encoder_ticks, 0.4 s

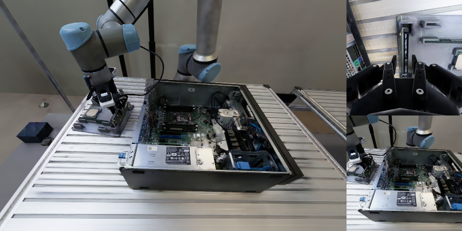R joints 29 -79 119 -124 -90 -52, 337 -328 78, -7 9 -99, -14 -99 -8, 34. Camera 756 -118 497, -70 6 -72, 1 100 7
2383,1153,3402,638,1019,1451,34

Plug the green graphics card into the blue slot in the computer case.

2383,1163,3405,626,1018,1451,34
